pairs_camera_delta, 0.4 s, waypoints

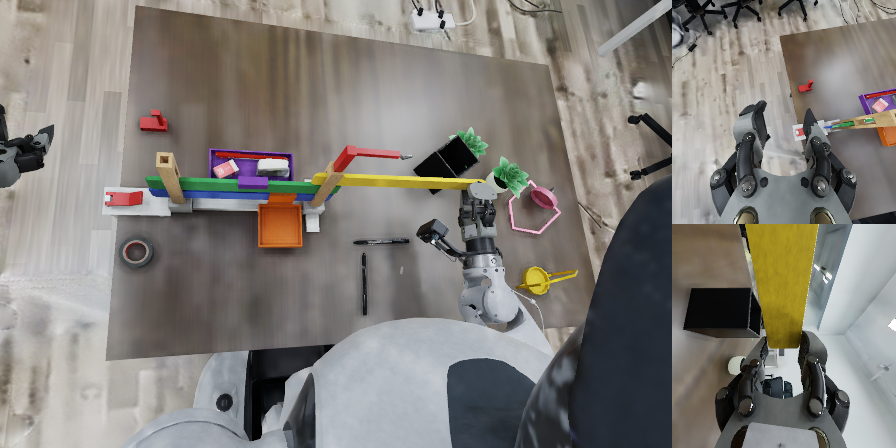R 293 -75 838, -6 -97 23, 25 -24 -94, 44. L -445 -138 560, -4 -65 75, 96 18 21, 47. Camera 875, 26 -24 -94

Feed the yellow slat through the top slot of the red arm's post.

R: position x=-53 y=-1 z=-15 rotation rx=+0.0 ry=-0.4 rz=-0.1 grip=-44 | L: position x=+0 y=+0 z=+0 rotation rx=+0.0 ry=+0.0 rz=-0.1
